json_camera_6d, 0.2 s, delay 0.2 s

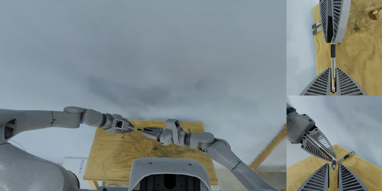R 8 197 1003, -84 -5 53, 51 -39 77, 21. L -66 189 1039, 54 30 79, -20 95 -22, 9. Camera 946, 2 -72 -69
{"right": {"position": [0.008, 0.197, 1.003], "rotation": [-0.168, -0.918, -0.358, 0.511, -0.392, 0.765], "gripper": 0.021}, "left": {"position": [-0.066, 0.189, 1.039], "rotation": [0.816, 0.042, -0.576, -0.203, 0.954, -0.219], "gripper": 0.009}}

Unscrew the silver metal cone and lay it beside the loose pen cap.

{"right": {"position": [0.008, 0.197, 1.004], "rotation": [-0.169, -0.919, -0.355, 0.512, -0.390, 0.766], "gripper": 0.000}, "left": {"position": [-0.067, 0.189, 1.040], "rotation": [0.816, 0.042, -0.576, -0.204, 0.954, -0.218], "gripper": 0.000}}
